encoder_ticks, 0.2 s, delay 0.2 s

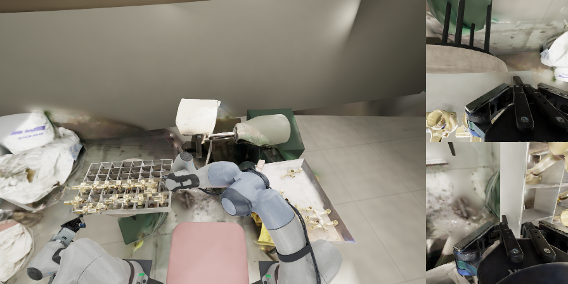R joints 36 61 15 -78 9 154 29, 505 247 534, -2 39 -92, -8 92 39, 23. L joints -33 -82 138 -142 61 189 62, 295 738 534, 85 10 -51, -10 99 3, 0. Camera -77 -28 1672, 64 0 -77, 1 -100 1
2456,2746,2221,1158,2150,3798,2380,23,1678,1111,3618,437,2747,4194,2755,0

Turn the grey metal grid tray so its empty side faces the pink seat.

2477,2717,2224,1110,2155,3816,2407,23,1621,1127,3593,439,2721,4229,2722,0
